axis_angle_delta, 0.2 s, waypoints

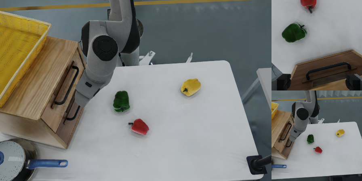R 550 -121 253, -11 -27 -96, 82 -57 7, 78. Camera 981 12 997, -48 2 -88, 9 100 -2

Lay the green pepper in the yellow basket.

position: -0.9 3.8 -1.5; rotation: 0.21 -0.36 -0.91 14.7; gripper: 7.8
